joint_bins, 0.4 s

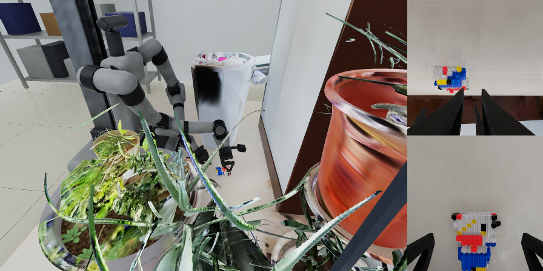R joints 3 -27 -7 -79 -28 74 -3, 486 -15 66, 24 4 -97, 17 -99 0, 90. L joints -21 24 -81 -90 -109 13 -71, 380 4 54, 62 17 -76, -21 98 5, 19. Camera 430 -843 818, -8 82 -56, 100 10 0

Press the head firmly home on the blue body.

127 127 128 129 128 128 129 254 127 128 127 128 129 128 128 57
